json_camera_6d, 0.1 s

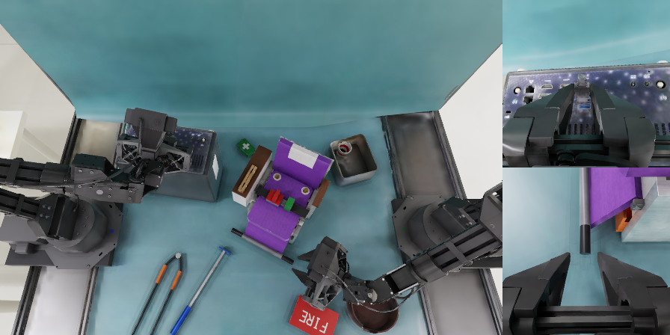R 124 247 770, -62 -1 79, 48 -80 37, 27. L -202 -76 721, 2 -53 85, 98 19 10, 15. Camera 860, 0 -42 -91
{"right": {"position": [0.124, 0.247, 0.770], "rotation": [-0.623, -0.606, -0.494, 0.479, -0.796, 0.371], "gripper": 0.027}, "left": {"position": [-0.202, -0.076, 0.721], "rotation": [0.214, -0.823, -0.526, 0.977, 0.193, 0.097], "gripper": 0.015}}

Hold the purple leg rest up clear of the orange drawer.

{"right": {"position": [0.124, 0.247, 0.770], "rotation": [-0.623, -0.606, -0.494, 0.478, -0.795, 0.373], "gripper": 0.028}, "left": {"position": [-0.198, -0.075, 0.723], "rotation": [0.200, -0.826, -0.527, 0.979, 0.186, 0.081], "gripper": 0.000}}
